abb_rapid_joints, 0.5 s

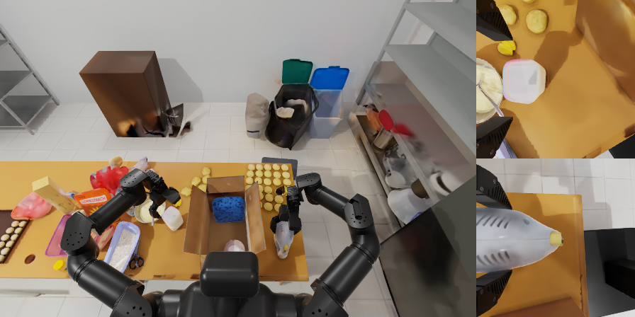R joints -110 -50 131 -87 -6 -56 71, 361 -248 126, -26 1 -97, 5 100 0, 89. L joints -111 65 -114 -95 7 -4 -83, 453 340 182, 0 -1 -100, -84 55 0, 108. Camera -65 -40 1228, 63 2 -77, 2 -100 -1
T_ROB_R: MoveAbsJ [-110.2,-50.2,130.8,-87.0,-5.7,-56.2,70.7], vmax, fine, tool0;
T_ROB_R: g_MoveTo 89.5;
T_ROB_L: MoveAbsJ [-111.1,65.0,-114.1,-94.6,6.7,-4.3,-82.7], vmax, fine, tool0;
T_ROB_L: g_MoveTo 107.8;

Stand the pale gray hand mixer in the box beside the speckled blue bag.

T_ROB_R: MoveAbsJ [-112.4,-50.7,131.3,-87.9,-8.4,-56.5,73.1], vmax, fine, tool0;
T_ROB_R: g_MoveTo 61.4;
T_ROB_L: MoveAbsJ [-110.8,64.9,-114.3,-94.3,6.4,-4.7,-82.4], vmax, fine, tool0;
